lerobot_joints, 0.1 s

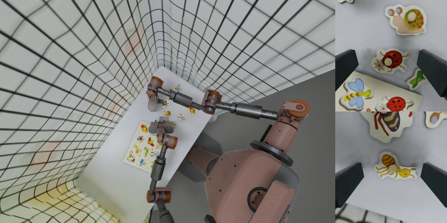R joints 155 -106 -89 -34 -8 100 165, 589 -135 32, 0 -1 -100, -46 89 -1, 78. L joints -125 -103 157 -80 -22 86 -15, 475 -54 41, 19 -29 -94, -83 -56 0, 77. Camera 398 -6 1213, 7 -11 -99, -83 -57 0
{"right_j1.pos": 154.6, "right_j2.pos": -106.1, "right_j3.pos": -89.4, "right_j4.pos": -34.3, "right_j5.pos": -7.9, "right_j6.pos": 99.9, "right_j7.pos": 165.5, "right_grip.pos": 100, "left_j1.pos": -125.0, "left_j2.pos": -103.4, "left_j3.pos": 156.5, "left_j4.pos": -80.5, "left_j5.pos": -22.4, "left_j6.pos": 85.8, "left_j7.pos": -15.4, "left_grip.pos": 98}

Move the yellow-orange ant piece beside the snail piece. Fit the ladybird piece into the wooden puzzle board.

{"right_j1.pos": 154.5, "right_j2.pos": -106.9, "right_j3.pos": -86.5, "right_j4.pos": -34.4, "right_j5.pos": -11.0, "right_j6.pos": 99.7, "right_j7.pos": 164.3, "right_grip.pos": 100, "left_j1.pos": -124.7, "left_j2.pos": -103.3, "left_j3.pos": 156.6, "left_j4.pos": -80.0, "left_j5.pos": -22.1, "left_j6.pos": 85.1, "left_j7.pos": -15.3, "left_grip.pos": 100}
